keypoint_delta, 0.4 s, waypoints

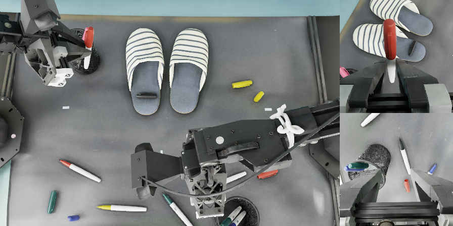R 62 612 39, 6 99 -14, -9 15 98, 40. L -176 547 295, 66 70 28, 39 0 -92, 10. Camera 784, -1 96 28, 100 1 0

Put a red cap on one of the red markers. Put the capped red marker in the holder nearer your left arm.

R487567517546487490564489499 L469524577461515551458515525
